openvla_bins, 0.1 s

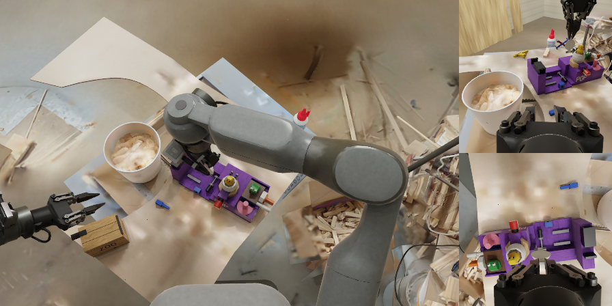R -59 33 1010, 9 34 93, -79 -55 28, 12. L -345 124 969, 67 -20 71, 59 73 -35, 32. Camera 1113, 1 -44 -90

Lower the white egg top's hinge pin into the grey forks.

140 128 128 130 124 122 0 128 128 128 128 128 128 90
